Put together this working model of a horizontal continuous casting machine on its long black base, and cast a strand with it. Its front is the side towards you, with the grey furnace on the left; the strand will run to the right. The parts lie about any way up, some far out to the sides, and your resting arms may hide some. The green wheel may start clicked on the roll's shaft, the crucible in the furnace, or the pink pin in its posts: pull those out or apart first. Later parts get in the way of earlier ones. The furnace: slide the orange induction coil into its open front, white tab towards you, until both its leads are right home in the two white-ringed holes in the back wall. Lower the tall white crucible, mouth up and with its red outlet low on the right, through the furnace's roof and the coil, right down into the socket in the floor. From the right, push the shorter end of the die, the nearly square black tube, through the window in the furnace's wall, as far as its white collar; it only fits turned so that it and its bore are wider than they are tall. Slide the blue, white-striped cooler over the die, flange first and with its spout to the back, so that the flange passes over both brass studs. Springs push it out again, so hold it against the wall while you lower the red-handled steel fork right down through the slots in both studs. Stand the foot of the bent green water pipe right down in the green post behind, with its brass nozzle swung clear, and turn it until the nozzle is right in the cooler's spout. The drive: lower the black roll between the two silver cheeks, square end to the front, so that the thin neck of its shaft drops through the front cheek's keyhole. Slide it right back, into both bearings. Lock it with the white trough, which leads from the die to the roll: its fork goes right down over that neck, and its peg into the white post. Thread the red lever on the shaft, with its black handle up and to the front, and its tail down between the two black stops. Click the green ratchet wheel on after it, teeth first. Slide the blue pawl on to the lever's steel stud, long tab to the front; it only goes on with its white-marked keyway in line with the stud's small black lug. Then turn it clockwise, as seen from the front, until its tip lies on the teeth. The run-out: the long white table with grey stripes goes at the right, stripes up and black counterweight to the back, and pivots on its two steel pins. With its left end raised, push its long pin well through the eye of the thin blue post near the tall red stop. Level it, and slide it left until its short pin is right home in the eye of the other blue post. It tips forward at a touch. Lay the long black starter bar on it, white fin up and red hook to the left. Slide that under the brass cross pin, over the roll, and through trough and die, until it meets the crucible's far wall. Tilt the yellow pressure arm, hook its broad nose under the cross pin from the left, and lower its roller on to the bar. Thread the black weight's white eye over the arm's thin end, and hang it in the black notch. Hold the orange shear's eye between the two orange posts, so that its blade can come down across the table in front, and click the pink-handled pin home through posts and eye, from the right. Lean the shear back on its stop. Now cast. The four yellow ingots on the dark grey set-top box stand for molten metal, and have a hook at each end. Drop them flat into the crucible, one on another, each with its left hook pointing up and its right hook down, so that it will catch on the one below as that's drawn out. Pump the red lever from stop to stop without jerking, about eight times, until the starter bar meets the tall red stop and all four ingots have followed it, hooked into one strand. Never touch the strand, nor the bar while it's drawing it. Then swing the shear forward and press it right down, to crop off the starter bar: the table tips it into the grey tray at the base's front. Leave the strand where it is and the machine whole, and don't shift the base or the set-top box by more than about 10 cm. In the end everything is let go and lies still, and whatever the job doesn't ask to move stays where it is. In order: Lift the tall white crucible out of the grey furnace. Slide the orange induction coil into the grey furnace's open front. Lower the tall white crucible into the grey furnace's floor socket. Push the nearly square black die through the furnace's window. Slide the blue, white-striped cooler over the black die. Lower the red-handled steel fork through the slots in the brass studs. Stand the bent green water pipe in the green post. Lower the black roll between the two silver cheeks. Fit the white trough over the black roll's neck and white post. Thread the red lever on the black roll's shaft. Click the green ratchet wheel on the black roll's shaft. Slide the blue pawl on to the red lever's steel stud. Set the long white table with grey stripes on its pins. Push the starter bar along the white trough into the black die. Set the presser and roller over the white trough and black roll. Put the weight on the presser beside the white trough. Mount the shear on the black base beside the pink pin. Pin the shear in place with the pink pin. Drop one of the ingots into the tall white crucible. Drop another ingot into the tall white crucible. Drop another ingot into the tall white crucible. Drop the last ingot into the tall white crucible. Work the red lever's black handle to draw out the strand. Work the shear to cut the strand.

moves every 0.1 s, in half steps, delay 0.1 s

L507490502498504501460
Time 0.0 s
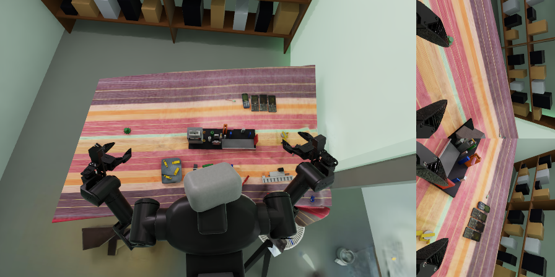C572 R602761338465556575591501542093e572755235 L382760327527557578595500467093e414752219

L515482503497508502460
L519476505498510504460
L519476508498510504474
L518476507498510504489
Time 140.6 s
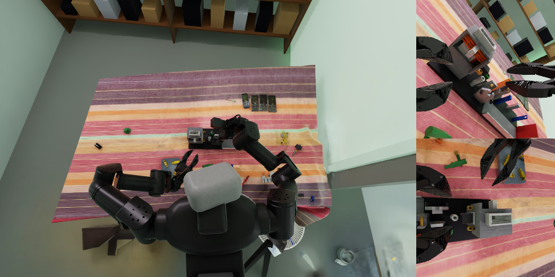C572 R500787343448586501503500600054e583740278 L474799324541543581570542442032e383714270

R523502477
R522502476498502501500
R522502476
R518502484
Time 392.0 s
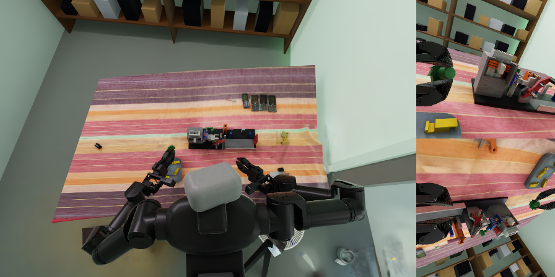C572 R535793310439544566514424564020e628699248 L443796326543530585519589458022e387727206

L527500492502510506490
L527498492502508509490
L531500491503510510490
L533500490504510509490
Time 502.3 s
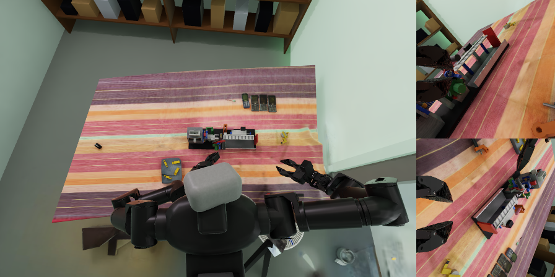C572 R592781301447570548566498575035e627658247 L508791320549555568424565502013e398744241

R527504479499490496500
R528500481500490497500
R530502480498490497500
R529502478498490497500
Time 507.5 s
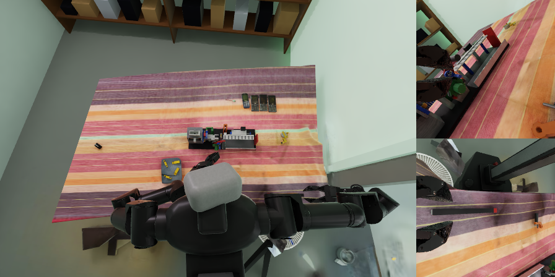C572 R629800259435576500504502600035e628702240 L508791320549555568424565502013e398744241

R506498501
R506498501
R507498502
R507498502
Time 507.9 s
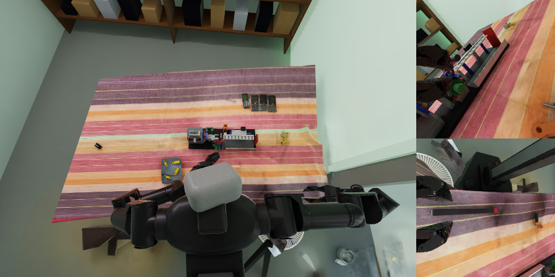C572 R629800259435576500504502600035e628702240 L508791320549555568424565502013e398744241

R507498502
R507498502
R506498501
R506498501
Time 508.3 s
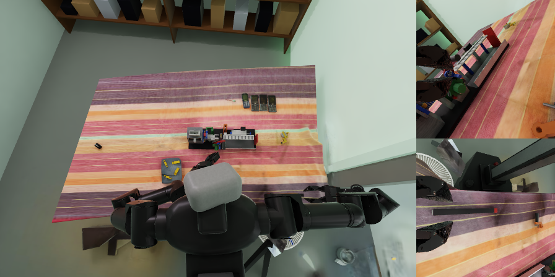C572 R629800259435576500504503600035e628702240 L508791320549555568424565502013e398744241

R505498504
R505498504
R507498502
R508498504
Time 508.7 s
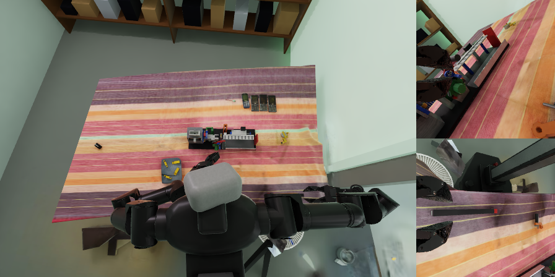C572 R629801259435576500503503600035e628702240 L508791320549555568424565502013e398744241

R507498502
R504498502
R505498504
R508498504
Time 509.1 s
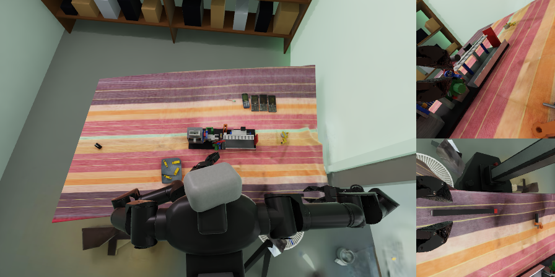C572 R629801259435576500503503600035e628702240 L508791320549555568424565502013e398744241

R508498504
R507498502
R507498502
R500508503500498497500
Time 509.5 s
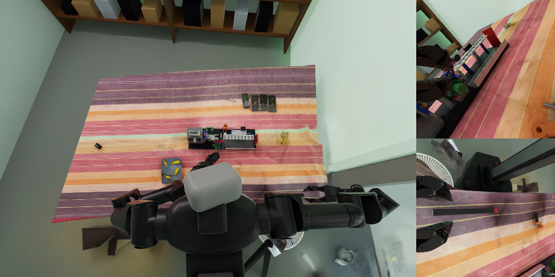C572 R629801259435576500504503600035e628702240 L508791320549555568424565502013e398744241

R491518502
R488518511
R488518511
R487520510504500499500
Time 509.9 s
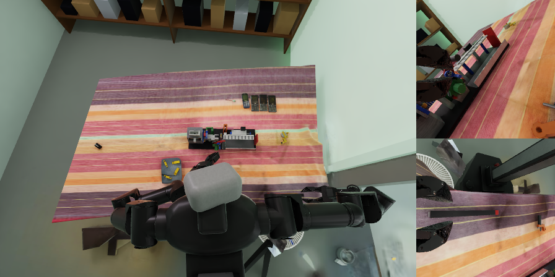C572 R626804258436577499502503600035e628702241 L508791320549555568424565502013e398744241

R487522510
R492520509
R493518510
R489520508
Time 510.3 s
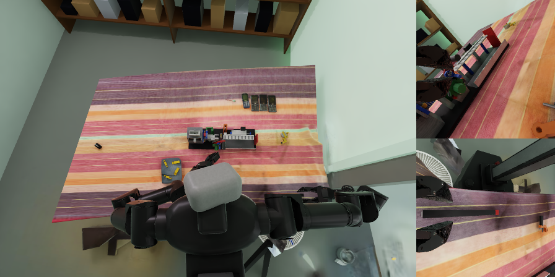C572 R623809259436577499502502600035e627704241 L508791320549555568424565502013e398744241

R484520509504500499500
R484520509
R487520510
R492514509
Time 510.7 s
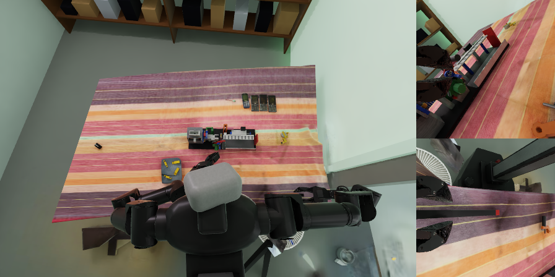C572 R619813259436577500502501600035e627705242 L508791320549555568424565502013e398744241

R492514509
R490518510
R487516510
R493512510
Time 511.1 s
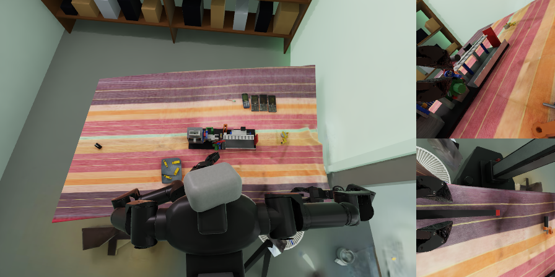C572 R616817259436577500502501600035e627706242 L508791320549555568424565502013e398744241

R496510508e497508492
R500506507502500499465
R504500505502500499465
R506498505502500499475
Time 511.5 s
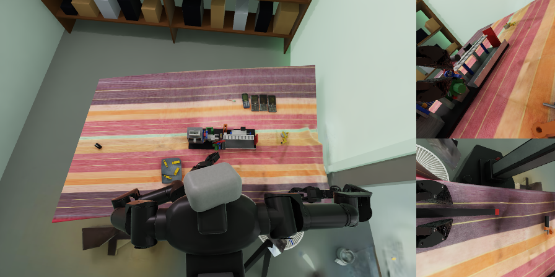C572 R614819259436577500501501600021e626707241 L508791320549555568424565502013e398744241

R508498504502500499485
R508498504502502499485
R508500504502502499485
R508486504
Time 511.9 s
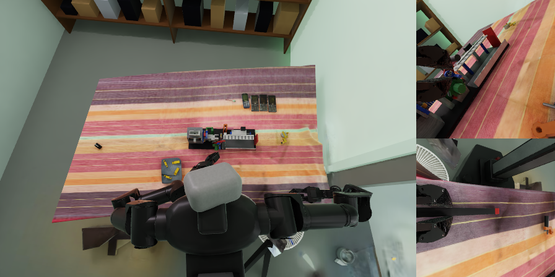C572 R615819260435576501502501600016e627707241 L508791320549555568424565502013e398744241

R508474504
R510476503
R504478499
R504474499
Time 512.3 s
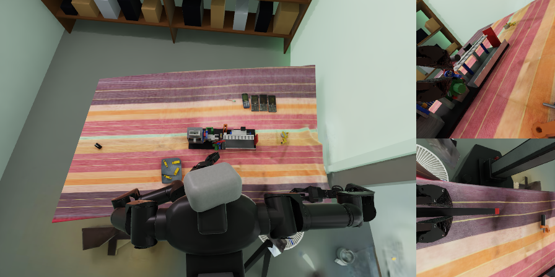C572 R615815260435576501502500600016e628702241 L508791320549555568424565502013e398744241

R508468501
R508470501
R506482501
R506482501
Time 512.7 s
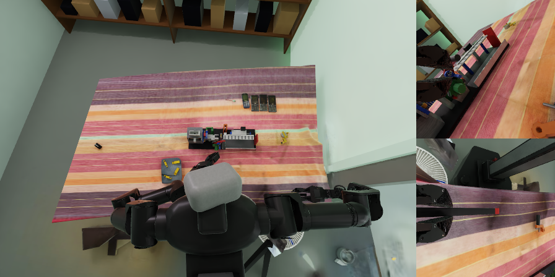C572 R615810260435576501502500600016e630696242 L508791320549555568424565502013e398744241

R506474501
R510468503
R508470501
R507470502
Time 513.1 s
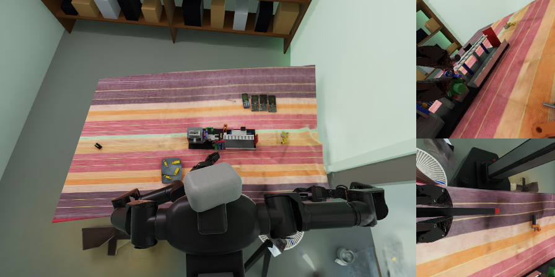C572 R615805260435576501502500600016e630690243 L508791320549555568424565502013e398744241

R507478502
R507490502
R506496501
R507498502
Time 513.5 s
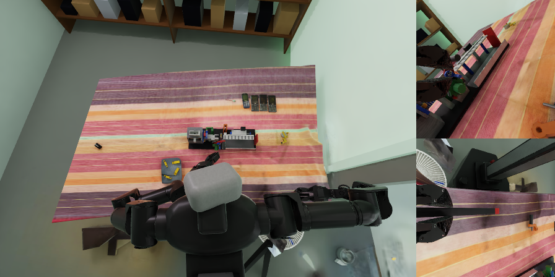C572 R615801260435576501502500600016e631686244 L508791320549555568424565502013e398744241

R507498502
R507498502
R507498502
R507498502
R507498502
R507500502
R504500502
R504500502
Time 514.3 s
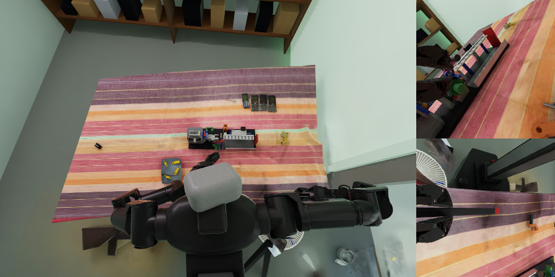C572 R615801260436577501502500600016e631686244 L508791320549555568424565502013e398744241

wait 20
R489496506 L494492499499500496500
R481492512498502501490 L489482498498500494500
R475488517 L486476501497500492500
R474488515 L487474502498500491500
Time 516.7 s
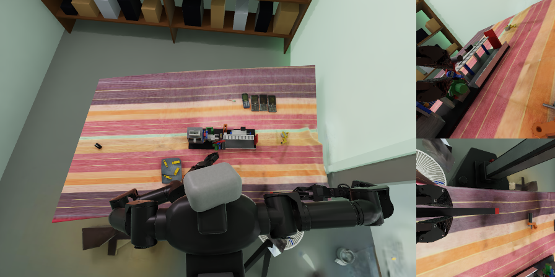C572 R613800261436577501503501600016e631684244 L507789320551554567426568501013e396743241

R474488515500502503490 L484476502498500491500
R473488518 L484476499498500491500
R481494512 L488482501
R481492515500502503490 L490482500498500494511
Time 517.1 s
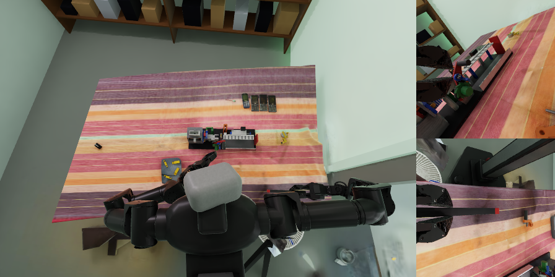C572 R609798264435576501504502600016e631680245 L504785320554552566430572501013e392739240

R479490516 L489478498497500492511
R475488517 L484474502498500491509
R475488517501502502490 L486474501498500491500
R473488521501504502490 L486476501498500491500
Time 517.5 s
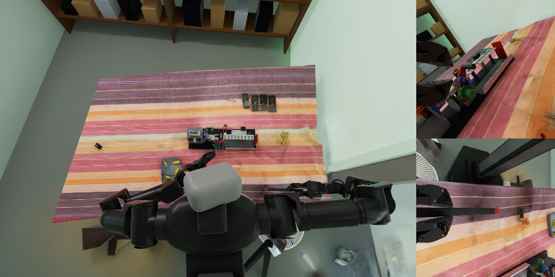C572 R604797266434575502505502600016e630677246 L502781320557550565434575499023e388736239

R475488517500504503490 L487474500498500491500
R473488518 L483476501498500491500
R480492513 L487480500500500493500
R479490516501502502490 L487482500498500494500
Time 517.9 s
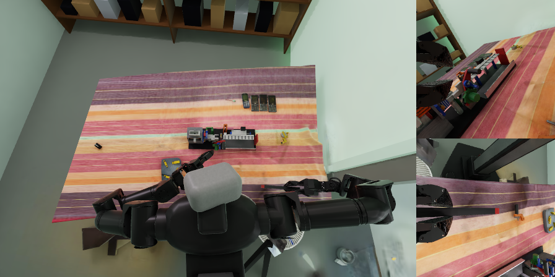C572 R600795269433574503507503600016e630674247 L499776320560547564439579499023e384732239

R478488517 L489478498497500492500
R475488517500502503490 L484474502498500491500
R473488518 L486474501498502491500
R475490517498502501490 L484476502500500493500
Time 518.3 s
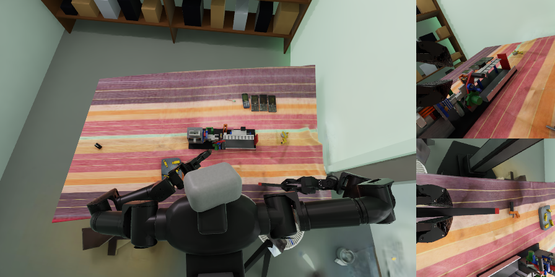C572 R595793272432573503508503600016e630671248 L497772319563545563444583497023e381728238

R473488518 L486474501500500493500
R473488518501502502490 L486476498498500491500
R478490514 L487480500498500494500
R481490515500502503490 L487482500498500494500
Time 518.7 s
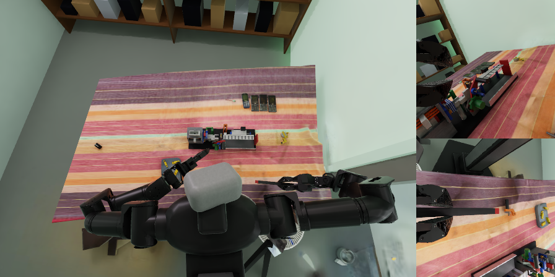C572 R590791274432573504510504599016e629668248 L494767319566542562448586496023e377723238

R478488517 L488476501498502491500
R475488517501502502490 L486476501498502491500
R473488518501504502490 L486474501498500491500
R475488517 L486474498497500492500
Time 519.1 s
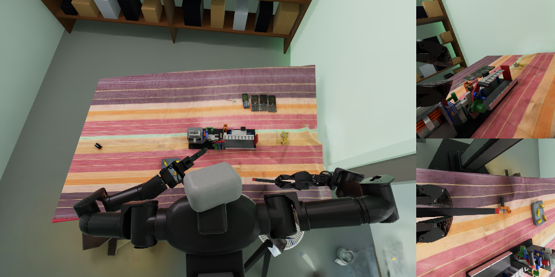C572 R586789277431572505511505599016e629667249 L492763319569539561454589495023e374717238

R473488518500502503490 L486476498498500494500
R475488519 L486476501500502493500
R480490513 L488480501500502493500
R480490513501502502490 L487480500498500494500
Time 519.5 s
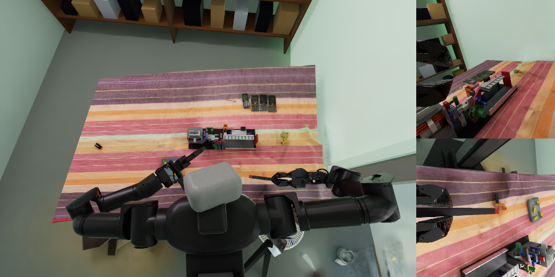C572 R581787280430571505513505599016e628665249 L489759319571536560459591494023e371711238

R477490515 L489476498497500492500
R473488518500502503490 L487476500498500491500
R475486519 L486476501500502493500
R475488517500502503490 L486478498500502493500
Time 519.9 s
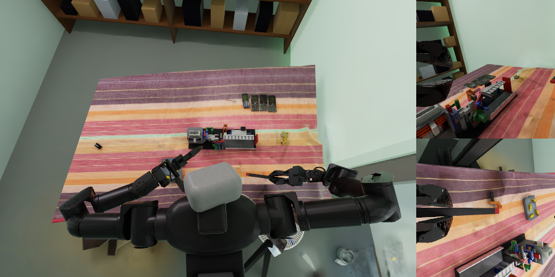C572 R577785283429570506514506599016e628663250 L486754319573533560464593492023e369705237

R475488517 L487474500500500493500
R474488515501502502490 L486476498497500492500
R480490513 L489480498498502494500
R480490513500502500490 L495486504499502496500
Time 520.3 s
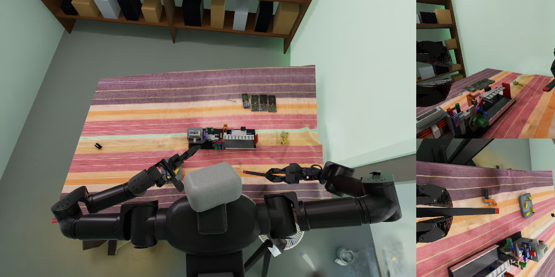C572 R572783285428569507516506599016e627662250 L484750319575530559469595491023e367698238

R478490517498504501490 L503488508499500496500
R472486519 L504488512499500496500
R475488517500502503490 L504488512500500493500
R475486517 L502488513501500494500
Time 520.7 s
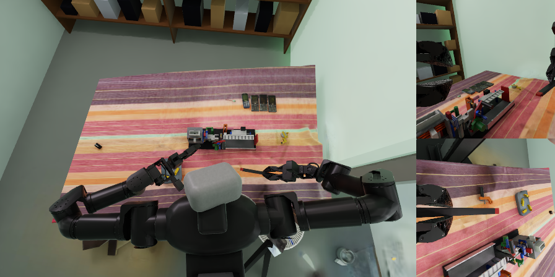C572 R568781288428569508518508598016e627661251 L484747320577528558473596490023e367697238

R475488517 L503490510499500496500
R472486516501502502490 L504488512498500494500
R478488511 L503490510
R480490513500502503490 L502492506
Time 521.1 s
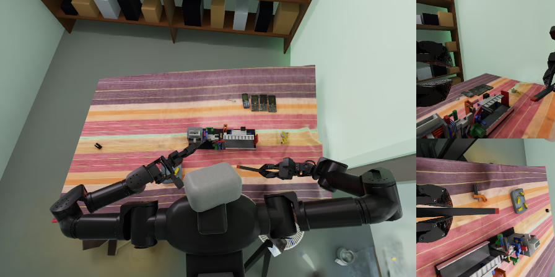C572 R563779291427568508519508598016e627660251 L485746321578526557476597489023e367698238

R478490517 L501496502
R473488518501502502490
R472486516501502502490
R474488515500502503490
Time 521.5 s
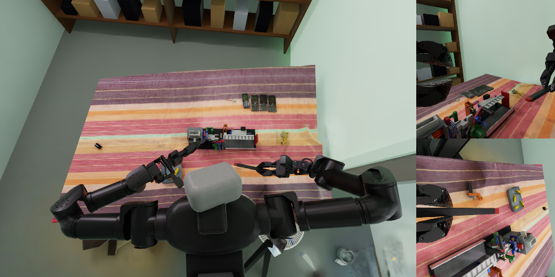C572 R559777294427567509520509598016e627660251 L485745322578525558477597489023e367698238

R475488517
R474488515500502503490
R477488513
R477490513
